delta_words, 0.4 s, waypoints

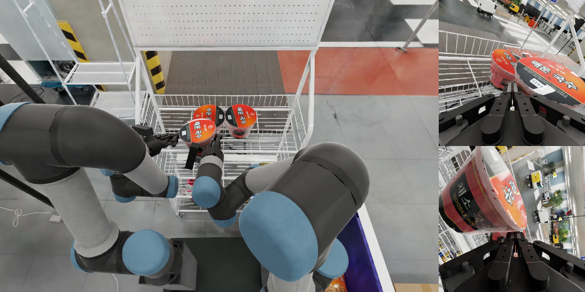R -18 719 501, 9 39 92, 29 -89 35, 1. L -167 753 540, 66 38 65, 75 -43 -50, 1. Camera 1817, -1 84 54, 100 1 0

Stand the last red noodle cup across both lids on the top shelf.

R right 9 up 16 away 10 tipaway 2 tipleft 1 close 1 L right 13 up 16 away 11 tipaway 2 cw 1 tipleft 1 close 1
